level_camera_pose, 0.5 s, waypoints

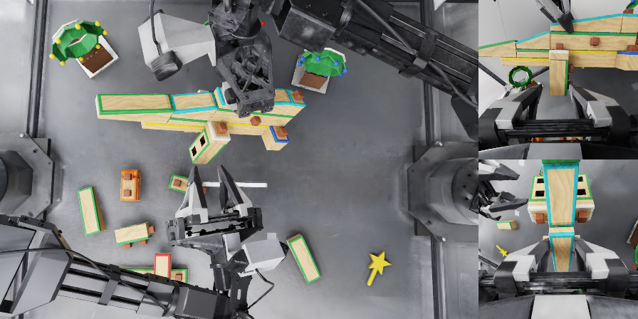R -3 504 139, -6 93 -36, -30 32 90, 31. L -44 540 27, -17 13 98, 83 56 7, 42. Camera 712, 1 100 9, 100 -1 0
R499626285494593464470532590031 L489635257483513598583556507042

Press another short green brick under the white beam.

R499626284494593464470532590000 L490635252484513598582556506042
